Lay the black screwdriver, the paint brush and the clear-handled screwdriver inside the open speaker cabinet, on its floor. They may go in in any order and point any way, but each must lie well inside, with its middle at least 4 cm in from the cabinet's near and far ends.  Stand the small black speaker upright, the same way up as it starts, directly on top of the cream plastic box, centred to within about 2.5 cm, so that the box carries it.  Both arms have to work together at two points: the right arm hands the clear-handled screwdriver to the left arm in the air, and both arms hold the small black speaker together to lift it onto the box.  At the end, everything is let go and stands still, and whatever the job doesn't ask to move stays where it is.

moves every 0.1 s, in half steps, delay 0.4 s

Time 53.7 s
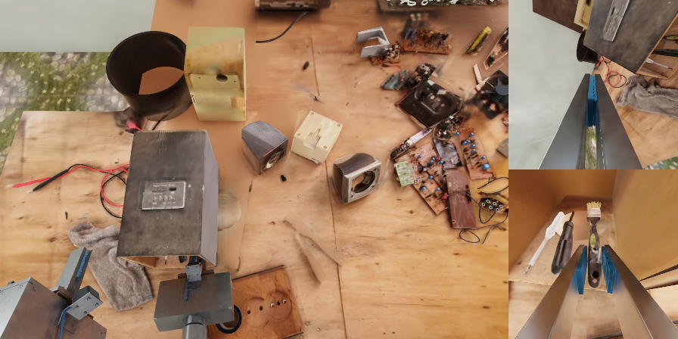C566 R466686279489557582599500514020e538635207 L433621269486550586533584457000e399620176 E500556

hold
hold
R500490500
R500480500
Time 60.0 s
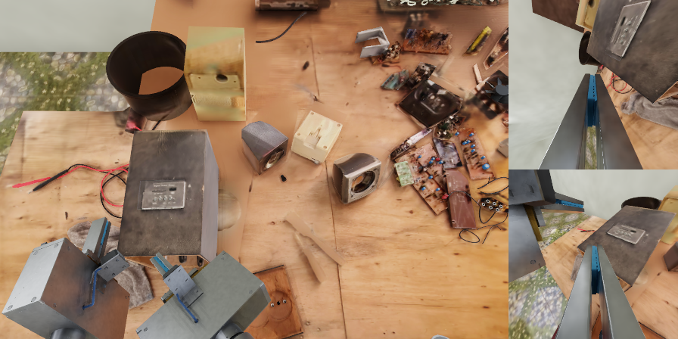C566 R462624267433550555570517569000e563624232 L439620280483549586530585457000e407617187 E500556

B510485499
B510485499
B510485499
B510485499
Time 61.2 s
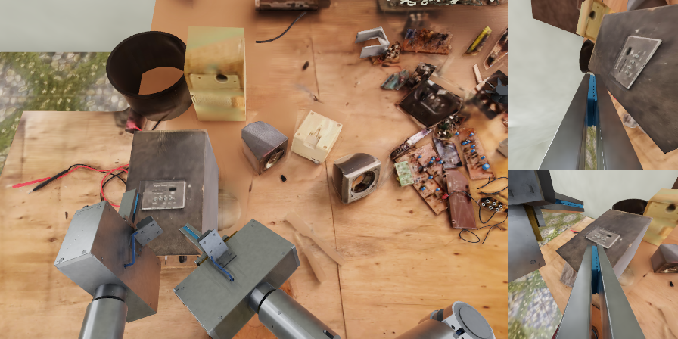C566 R472624278433550555570517569000e573624243 L450620292483549586530585457000e416617199 E500556

B510484499
B510484499
B510484499
B510485499
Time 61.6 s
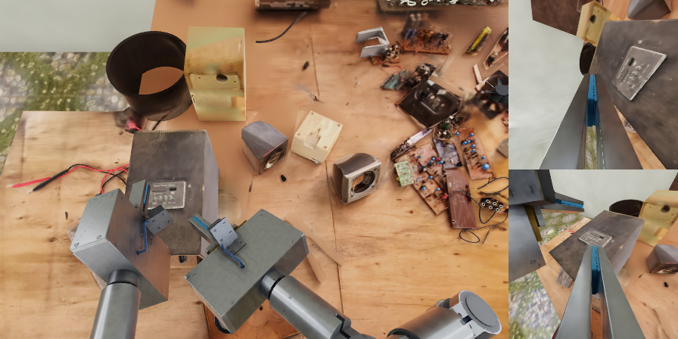C566 R475624282434550555571517569000e576624247 L453620296483549586530585457000e420617203 E500556

B510485499
B510485499
B510485499
B510484499
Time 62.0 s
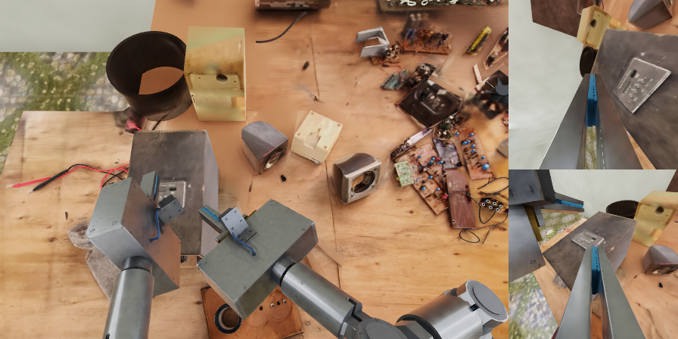C566 R479624286434550555571517569000e579624250 L456620300483549586529585457000e422617206 E500556

B510484499
B510484499
B510484499
B510485499
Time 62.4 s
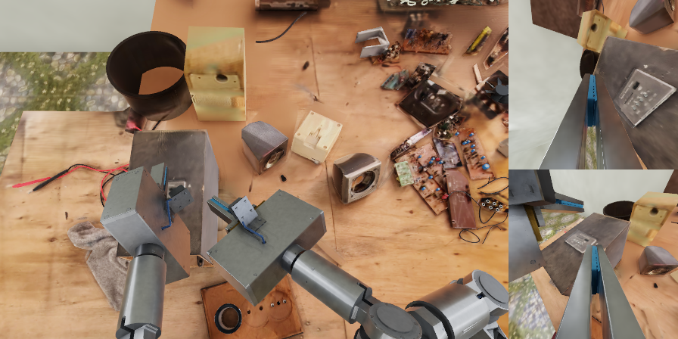C566 R482624290434550556571517568000e583624254 L460620304484549586529585457000e426617211 E500556

B510485499
B510485499
B510484499
B510484499
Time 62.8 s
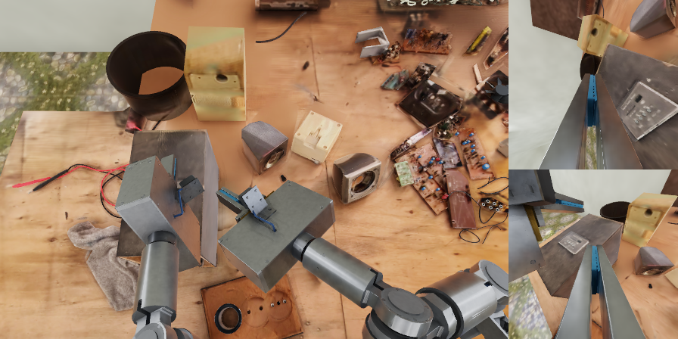C566 R486624294434550556571517568000e586624258 L463620308484549586529585457000e429617215 E500556

B510484499
B510484499
B510485499
B511485499
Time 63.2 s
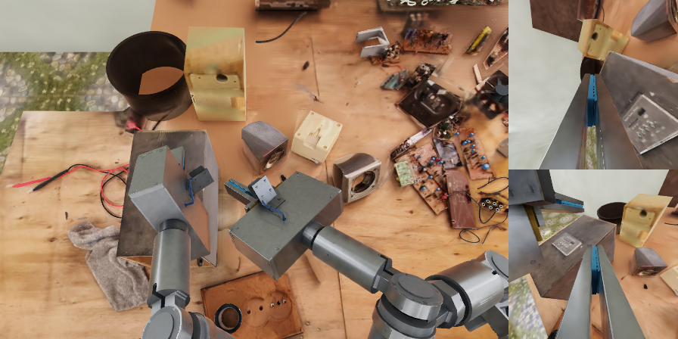C566 R489624297434550556571517568000e590624261 L467620312484549586529585457000e433617219 E500556

B511485499
B510485499
B510484499
B510484499
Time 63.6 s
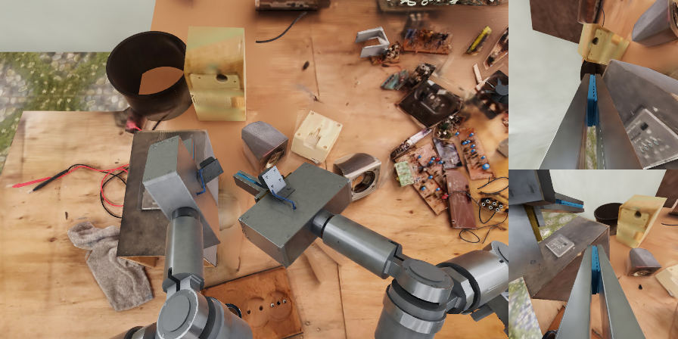C566 R493624301434550556571517568000e593624265 L470620315484549586529585457000e436617223 E500556

B510484499
B510484499
B510485499
B510485499
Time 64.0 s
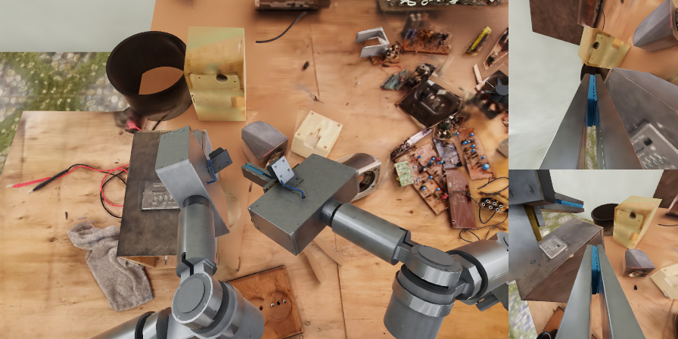C566 R496624305434550556571517568000e596624269 L473620319484549586529585457000e439617227 E500556

B510485499
B510484499
B510484499
B510484499
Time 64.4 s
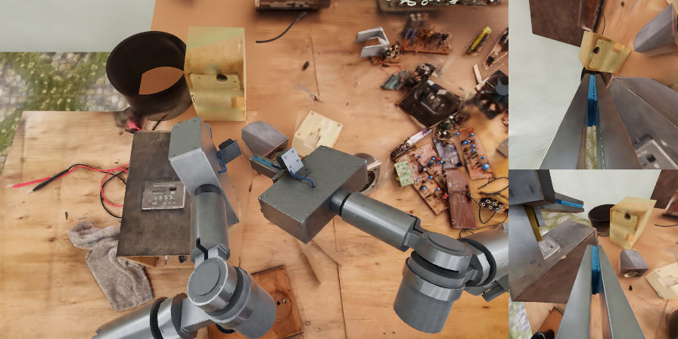C566 R499624309434550556571517568000e600624272 L477620323484549586529585457000e442617230 E500556

B510484498
B510485499
B510485499
B510485499
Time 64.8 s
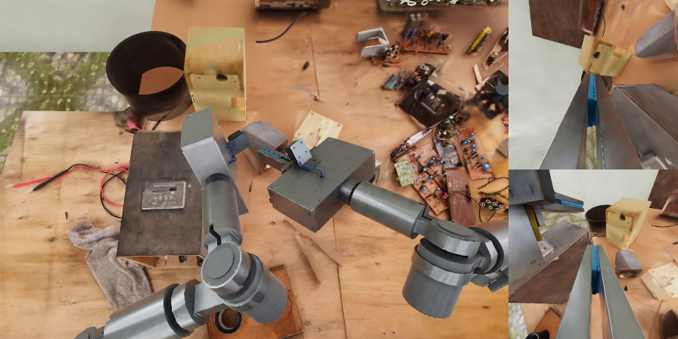C566 R503624313434550556572517568000e603624276 L480620327485549586529585457000e446617234 E500556

B510485499
B510484499
B510484499
B510484499
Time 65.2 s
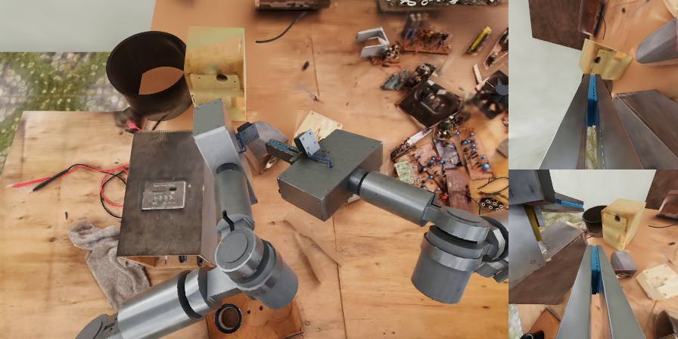C566 R506624316435550556572517568000e607624279 L484620331485549586529585457000e449617238 E500556

B510484499
B511485499
B511485499
B510485499
